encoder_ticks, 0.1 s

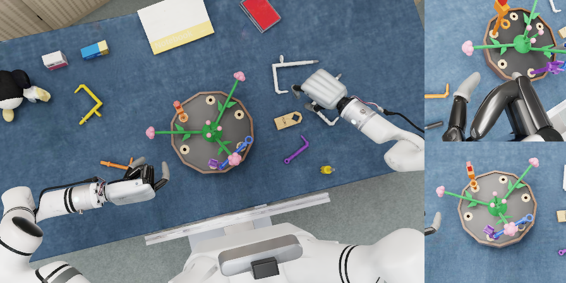R joints 25 -72 9 -83 -97 47 -3, 368 -269 93, -15 43 -89, 86 50 10, 23, tips -20 102 114, -37 123 138, -30 83 79, -44 83 63, -60 81 54. L joints -48 -80 30 -51 129 111 54, 287 183 204, 42 -40 -82, -44 -87 21, 48, tips 21 91 128, 41 133 142, 32 81 77, 43 81 61, 56 86 48. Camera 225 42 1008, 10 -2 -99, -24 -97 0
2331,1234,2152,1099,948,2581,2012,23,-20,102,114,-37,123,138,-30,83,79,-44,83,63,-60,81,54,1501,1134,2386,1467,3515,3308,2666,48,21,91,128,41,133,142,32,81,77,43,81,61,56,86,48

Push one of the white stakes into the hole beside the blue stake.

2315,1207,2150,1152,942,2592,1957,30,-20,102,114,-37,122,138,-30,83,79,-44,83,63,-60,81,54,1500,1133,2389,1468,3513,3309,2666,53,20,91,128,41,132,142,32,81,77,43,81,61,56,86,48
